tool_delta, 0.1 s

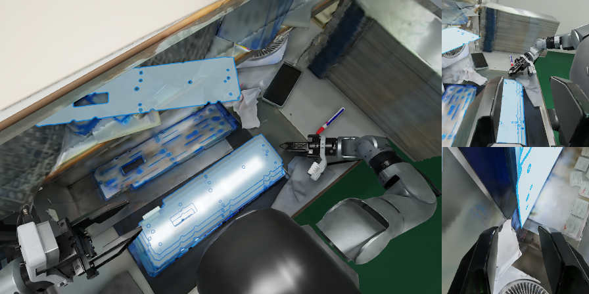R 183 660 232, -89 42 16, -44 -88 -17, 32. L -134 370 18, 83 12 54, 55 -13 -82, 40. Camera 718, 0 94 33, 100 0 0

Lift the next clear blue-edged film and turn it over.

R507494508500500501499 L500500500500500500499
